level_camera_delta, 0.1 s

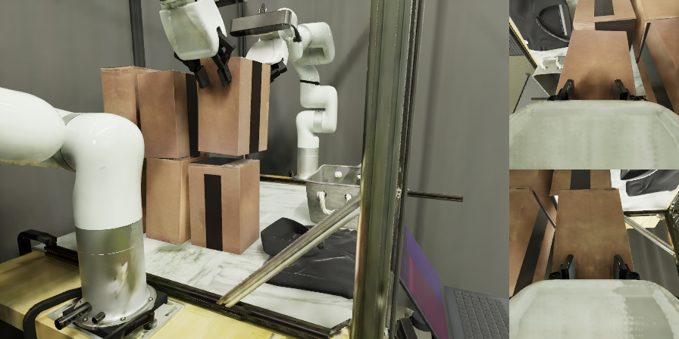R -3 -59 830, -33 72 -61, 87 -1 -49, 50. L -84 -62 684, 28 84 47, -87 1 49, 51. Camera 330, 0 19 98, 100 0 0

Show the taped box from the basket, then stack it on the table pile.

R491502498500499499499 L493503499498498501499
